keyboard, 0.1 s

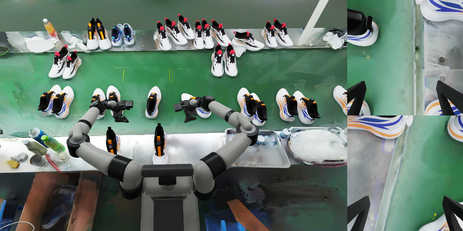R 76 1139 622, -40 91 -8, -28 -3 96, 88. L -274 1151 627, 50 87 -1, 4 -3 -100, 88. Camera 1315, 1 88 48, 100 -1 0

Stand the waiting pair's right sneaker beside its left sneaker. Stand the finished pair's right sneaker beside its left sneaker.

R> d8 f2 w7 e4 z2 L> d5 f3 w7 q4 z2
